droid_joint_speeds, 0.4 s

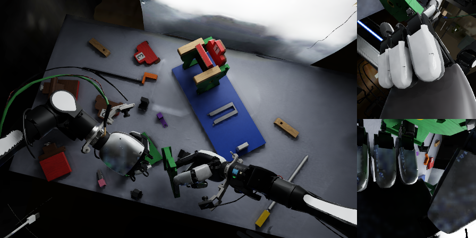R joints -36 -67 44 -25 -11 65, 225 66 135, -6 96 28, -34 -29 89, 74, tips 41 122 73, 46 21 81, 26 78 11, 41 75 -2, 54 74 -18. L joints 32 -30 53 96 -83 30, 253 192 173, -22 4 -97, -44 -89 7, 83, tips 34 -124 78, 36 -14 82, 23 -72 15, 36 -75 1, 52 -72 -12. Camera 174 47 985, 24 6 -97, 25 -97 0

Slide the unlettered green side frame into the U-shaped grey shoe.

[0.12, -0.03, 0.01, -0.10, -0.27, 0.82, 0.68, 0.000, 0.000, 0.000, 0.000, 0.000, 0.000, 0.000, 0.000, 0.000, 0.000, 0.000, 0.000, 0.000, 0.000, 0.000, 0.00, 0.00, 0.00, 0.00, 0.00, 0.00, 0.14, 0.000, 0.000, 0.000, 0.000, 0.000, 0.000, 0.000, 0.000, 0.000, 0.000, 0.000, 0.000, 0.000, 0.000, 0.000]
